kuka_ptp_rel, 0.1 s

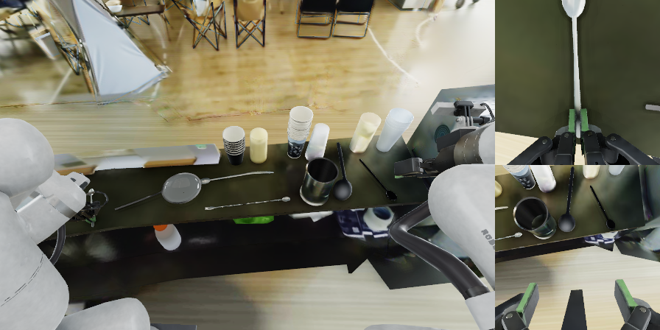R joints -4 -62 -8 -161 -4 126 -5, 346 -365 392, 46 -1 -89, -1 -100 0, 91. L joints 21 22 13 -141 -23 167 33, 396 608 13, 9 5 -99, 42 -91 -1, 8. Camera -5 -6 868, 61 4 -79, 4 -100 -2

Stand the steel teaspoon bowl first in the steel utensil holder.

L: PTP_REL {A1 -0.64, A2 -0.72, A3 0.69, A4 -0.14, A5 0.68, A6 -0.58, A7 -0.65}
L: GRIP(0.4)
